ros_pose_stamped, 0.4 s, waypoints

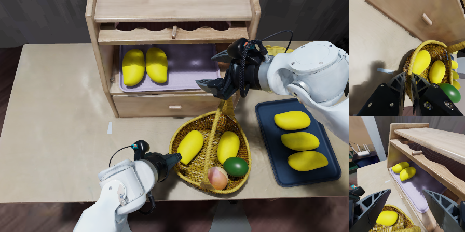R 516 -90 311, 42 68 -60, 85 -52 0, 71. L 359 -1 78, 45 -42 -79, 24 -80 56, 11. Camera 149 1 870, 41 -1 -91, -1 -100 1
right_pose: {position: {x: 0.5160, y: -0.0903, z: 0.3105}, orientation: {x: -0.780, y: -0.436, z: -0.390, w: 0.220}}
right_gripper: {position: 0.0714}
left_pose: {position: {x: 0.3594, y: -0.0011, z: 0.0782}, orientation: {x: 0.928, y: 0.183, z: 0.191, w: 0.262}}
left_gripper: {position: 0.0106}

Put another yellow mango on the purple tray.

right_pose: {position: {x: 0.4796, y: -0.1551, z: 0.3019}, orientation: {x: -0.690, y: -0.576, z: -0.381, w: 0.218}}
right_gripper: {position: 0.0723}
left_pose: {position: {x: 0.3594, y: -0.0011, z: 0.0783}, orientation: {x: 0.928, y: 0.184, z: 0.191, w: 0.261}}
left_gripper: {position: 0.0000}
